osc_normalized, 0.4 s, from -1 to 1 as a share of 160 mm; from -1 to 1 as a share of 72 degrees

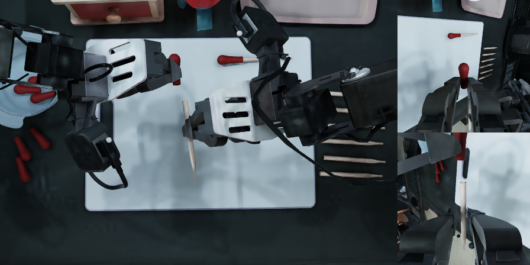R -88 -11 152, -7 69 -72, 8 -71 -70, 5. L -17 19 150, -1 -69 -73, 4 -73 68, 7. Camera -129 -5 714, 7 -2 -100, -2 -100 2

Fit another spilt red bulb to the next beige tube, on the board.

[-0.001, -0.003, -0.005, 0.000, 0.000, 0.000, 1.00, 0.000, -0.001, 0.000, -0.001, -0.004, 0.000, 1.00]
